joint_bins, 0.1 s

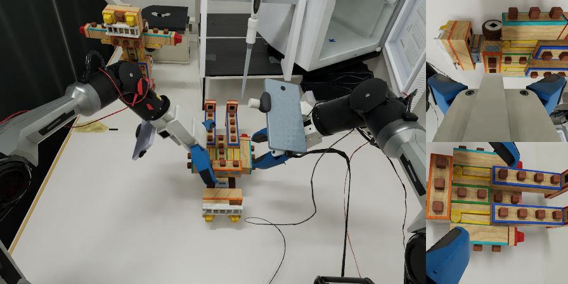R joints -4 71 -61 38 63 33, 300 -155 179, 30 53 -79, 94 -5 33, 46. L joints -30 105 -88 -30 66 27, 312 -58 144, 0 -57 -82, 100 -1 1, 52. Camera -136 -16 705, 66 -5 -75, -3 -100 5

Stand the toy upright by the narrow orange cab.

128 128 128 128 128 128 84 128 129 127 128 128 128 93
